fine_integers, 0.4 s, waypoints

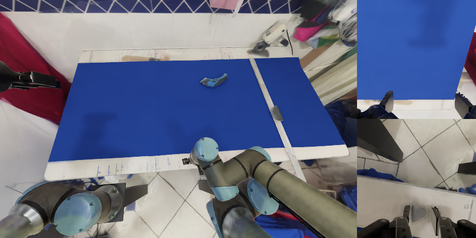R 159 -117 21, 0 0 -100, -16 99 0, 33. L 371 381 411, 46 0 -89, 1 100 0, 88. Camera 79 -1 763, 40 -7 -91, -8 -100 4
15912,-11698,2065,2558,-31297,-51,3292,37148,38111,41103,122,26621,13,8758

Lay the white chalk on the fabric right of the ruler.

15902,-11700,1313,2581,-31298,-40,3306,37149,38111,41106,122,26620,12,8760
